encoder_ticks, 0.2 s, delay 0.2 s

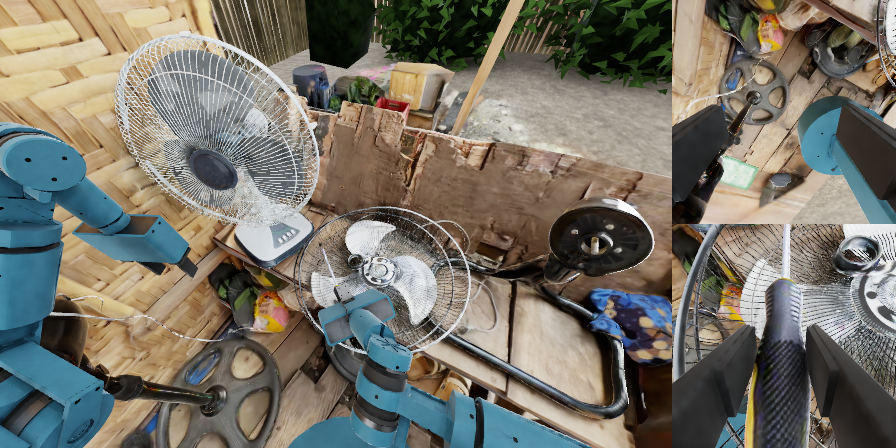R joints 128 -105 10 60 6 -59 -127, 495 54 151, 52 29 -80, 49 -87 0, 31. L joints -117 -89 106 -108 -12 132 -23, 468 415 310, 2 -1 -100, 2 -100 2, 72. Camera 270 4 727, 64 14 -76, 13 -99 -7
3508,858,2166,2729,2122,1381,606,31,716,1041,3251,816,1911,3552,1787,72

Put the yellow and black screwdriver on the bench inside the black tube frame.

3495,997,2199,3012,2099,1237,610,20,719,1040,3251,815,1912,3550,1787,72
